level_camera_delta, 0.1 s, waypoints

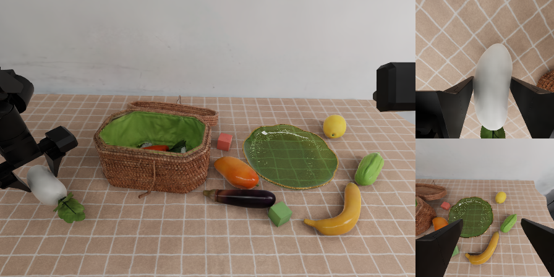R 322 207 358, -3 63 78, 100 -1 4, 86. L -350 444 368, -1 100 5, 65 -3 76, 49. Camera 511, 2 65 76, 100 -3 0

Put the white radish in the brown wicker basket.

R500500500500500500501 L520448515506522502494
